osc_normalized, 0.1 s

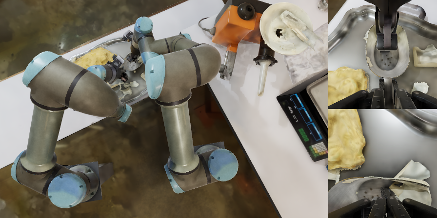R 564 -27 32, -13 16 -98, 62 -76 -21, 0. L 502 44 69, 27 -35 -90, -78 -62 0, 14. Camera 100 6 1414, 13 -10 -99, -15 -99 8

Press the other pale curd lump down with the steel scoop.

[0.011, 0.004, 0.022, 0.004, -0.010, 0.000, 1.00, -0.001, 0.000, 0.023, 0.002, 0.003, -0.001, 1.00]
